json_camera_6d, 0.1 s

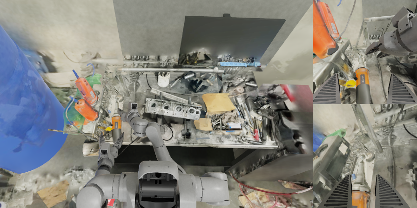R -222 39 1294, -42 -24 87, 90 4 44, 60. L -265 182 1161, 0 -61 79, 100 3 3, 119. Camera 1275, 2 -53 -85
{"right": {"position": [-0.222, 0.039, 1.294], "rotation": [0.145, -0.969, -0.199, 0.896, 0.044, 0.442], "gripper": 0.060}, "left": {"position": [-0.265, 0.182, 1.161], "rotation": [0.043, -0.793, -0.607, 0.999, 0.032, 0.029], "gripper": 0.119}}

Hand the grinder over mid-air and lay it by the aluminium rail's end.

{"right": {"position": [-0.232, 0.039, 1.299], "rotation": [0.166, -0.970, -0.176, 0.899, 0.076, 0.431], "gripper": 0.060}, "left": {"position": [-0.265, 0.182, 1.161], "rotation": [0.043, -0.793, -0.607, 0.999, 0.032, 0.029], "gripper": 0.119}}
